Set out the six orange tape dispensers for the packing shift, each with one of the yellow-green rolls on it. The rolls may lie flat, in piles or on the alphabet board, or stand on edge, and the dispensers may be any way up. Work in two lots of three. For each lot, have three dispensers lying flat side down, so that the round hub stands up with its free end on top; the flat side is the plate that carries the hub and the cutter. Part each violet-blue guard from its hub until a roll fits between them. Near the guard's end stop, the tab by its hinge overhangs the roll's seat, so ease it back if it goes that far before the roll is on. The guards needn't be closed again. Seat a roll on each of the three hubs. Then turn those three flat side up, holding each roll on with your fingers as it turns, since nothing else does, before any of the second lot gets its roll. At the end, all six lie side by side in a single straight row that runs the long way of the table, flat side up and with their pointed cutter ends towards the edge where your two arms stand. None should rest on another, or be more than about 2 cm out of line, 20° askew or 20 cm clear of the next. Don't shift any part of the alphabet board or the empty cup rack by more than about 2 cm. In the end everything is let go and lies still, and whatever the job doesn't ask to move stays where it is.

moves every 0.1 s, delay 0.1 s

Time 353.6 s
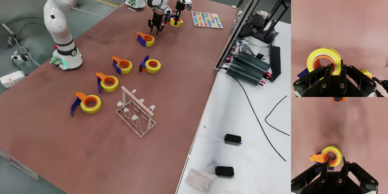C553 R533693562492599508587511451049e440579508 L580691598488597480479478405028e528556685

R489478478528531495500 L471459466472463530490
R486481475530534496500 L473458464473464533490
R485479475532533499505 L473456463475467537490
R485477476533531500505 L473453462476469540490
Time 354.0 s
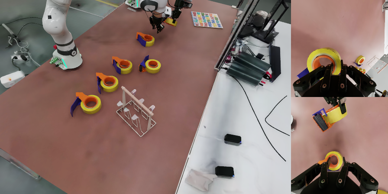C553 R535686558506592539566526430050e434569497 L571682586473580447529454416028e529555689

R487476478535529502507 L474452460477472543490
R489475479536528503500 L476452458477474546490
R492475480537525506500 L477454456478477549490
R494475481538523507500 L479456455479480552490
